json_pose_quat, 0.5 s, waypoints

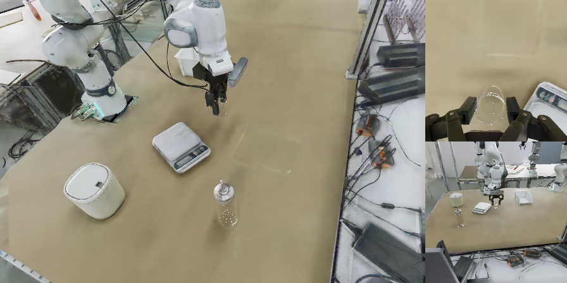R 546 37 119, 0 0 -100, 0 -100 0, 50. Camera 872 -591 731, -35 57 -75, 91 40 -11
{"arm": {"position": [0.546, 0.037, 0.119], "rotation": [0.002, -1.000, -0.001, 0.001], "gripper": 0.050}}

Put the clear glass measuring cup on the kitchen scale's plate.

{"arm": {"position": [0.445, -0.079, 0.113], "rotation": [0.002, -1.000, -0.001, 0.000], "gripper": 0.011}}
